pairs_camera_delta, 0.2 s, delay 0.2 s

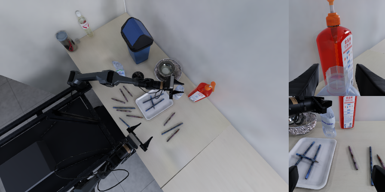R 5 214 705, 71 -54 45, 66 74 -16, 100. L 249 -51 772, 99 12 3, -11 98 -13, 48. Camera 911, 0 -26 -97

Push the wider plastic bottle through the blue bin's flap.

L: position x=+1 y=+0 z=+1 rotation rx=+0.0 ry=-0.2 rz=+0.0 grip=-4
